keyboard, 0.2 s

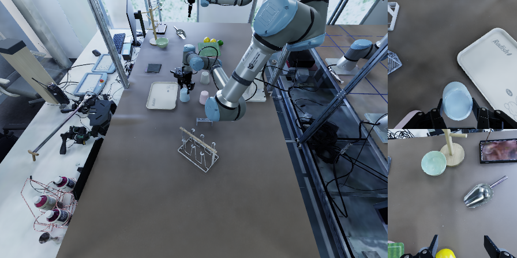R -48 759 1894, -15 99 -6, 6 7 100, 88. L -73 912 1000, -14 97 -19, -80 1 61, 61. Camera 1004, -1 81 58, 100 1 0

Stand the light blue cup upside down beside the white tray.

L> f10 x41
